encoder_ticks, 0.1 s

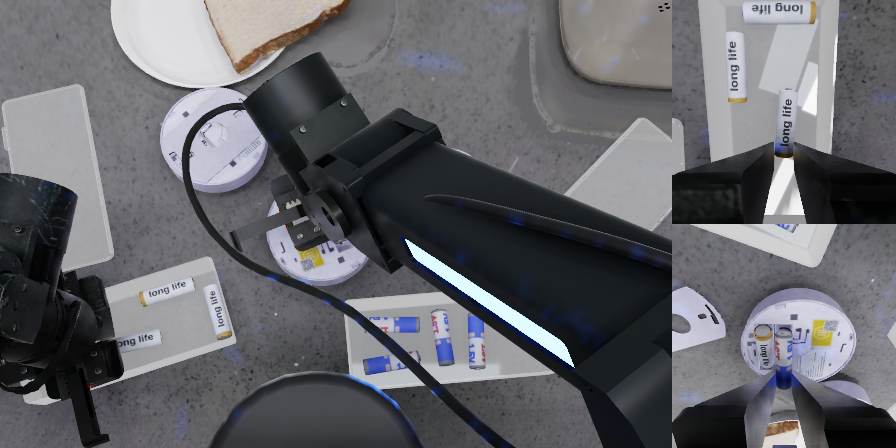R joints 35 124 80 -25 5 12, 389 2 60, 30 12 -95, -38 93 -1, 13. L joints -9 106 44 -22 6 -116, 274 191 31, 4 -11 -99, -96 -30 -1, 13. Camera 158 -4 719, 30 0 -95, -2 -100 0
2444,3464,2959,1765,2110,2182,13,1947,3257,2550,1794,2111,728,13

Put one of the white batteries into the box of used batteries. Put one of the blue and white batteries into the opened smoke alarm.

2442,3466,2949,1777,2110,2187,0,1943,3261,2550,1792,2106,724,28
